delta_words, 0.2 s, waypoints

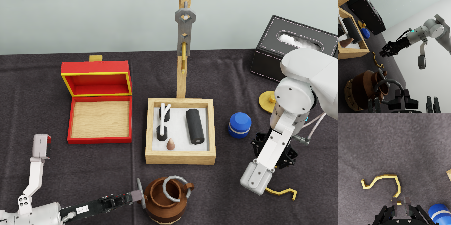R 206 789 403, -2 100 -3, -85 0 53, 15. L -56 720 303, 96 0 29, 12 -90 -41, 7. Camera 838, 0 83 56, 100 0 0

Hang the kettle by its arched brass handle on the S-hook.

R tipaway 0 close 1 L down 1 near 2 tipaway 4 tipleft 1 close 7
